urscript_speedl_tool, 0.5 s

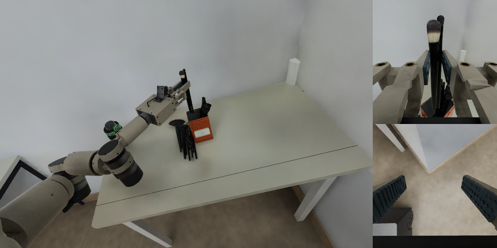R 472 827 -91, 22 91 34, 87 -2 -50, 76. L -93 329 504, 54 11 83, 83 2 -55, 17. Base. Head 32 50. Camera 624, -18 70 69, 97 25 0

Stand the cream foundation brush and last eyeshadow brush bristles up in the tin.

speedl(in_tool([0.000, 0.000, 0.000, 0.00, 0.00, 0.00]), a=5) # right
rq_move(0) # right
speedl(in_tool([-0.116, 0.000, 0.011, -0.01, 0.01, -0.01]), a=5) # left
rq_move(255) # left
set_base([0.000, 0.000, 0.000])
set_head([0.00, 0.00])
